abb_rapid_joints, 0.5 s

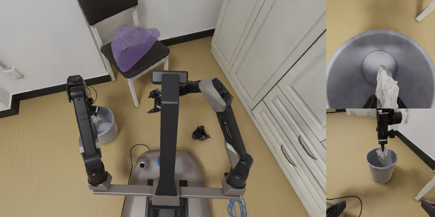R joints 53 120 -98 16 8 -45, 322 103 486, 2 70 -71, 100 -2 1, 95. L joints 26 122 -72 14 -16 23, 339 480 299, 2 -6 -100, -1 -100 6, 17. Camera -182 17 1347, 49 1 -87, 2 -100 0
T_ROB_R: MoveAbsJ [53.1,120.0,-97.7,15.7,8.1,-45.1], vmax, fine, tool0;
T_ROB_R: g_MoveTo 94.7;
T_ROB_L: MoveAbsJ [25.8,121.8,-72.0,13.7,-15.5,22.8], vmax, fine, tool0;
T_ROB_L: g_MoveTo 16.8;

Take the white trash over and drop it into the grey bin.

T_ROB_R: g_MoveTo 95.6;
T_ROB_L: MoveAbsJ [23.8,126.3,-71.3,7.9,-12.5,21.1], vmax, fine, tool0;
T_ROB_L: g_MoveTo 0.0;
